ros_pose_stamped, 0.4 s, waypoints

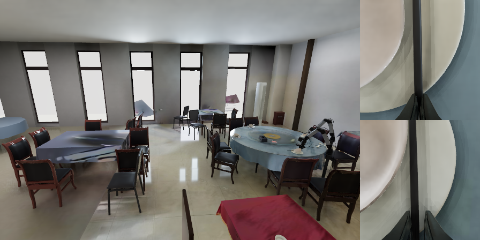R 354 -478 -44, 35 -26 -90, -59 -80 1, 14. L 386 480 -42, 22 21 -95, 69 -73 0, 6. Camera 17 3953 1235, 67 -69 -25, -72 -70 0
right_pose: {position: {x: 0.3536, y: -0.4784, z: -0.0443}, orientation: {x: 0.926, y: -0.304, z: 0.211, w: 0.073}}
right_gripper: {position: 0.0145}
left_pose: {position: {x: 0.3862, y: 0.4802, z: -0.0418}, orientation: {x: -0.918, y: -0.366, z: -0.140, w: 0.056}}
left_gripper: {position: 0.0059}

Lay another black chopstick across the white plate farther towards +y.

right_gripper: {position: 0.0142}
left_pose: {position: {x: 0.3838, y: 0.4814, z: -0.0430}, orientation: {x: -0.918, y: -0.367, z: -0.139, w: 0.057}}
left_gripper: {position: 0.0209}
